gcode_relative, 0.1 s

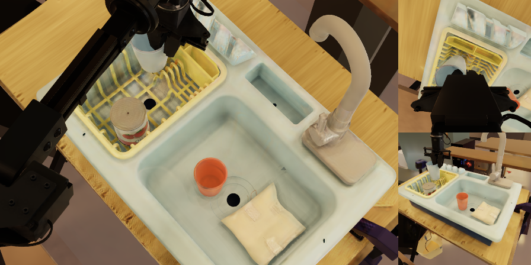R 343 116 140, -6 8 -99, 35 -93 -10, 6. Camera 123 -168 733, 26 27 -93, 72 -70 0

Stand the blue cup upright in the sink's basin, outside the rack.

G91 G1 X-1.7 Y-20.5 Z4.8 A0.0 B0.0 C0.0 S0.0
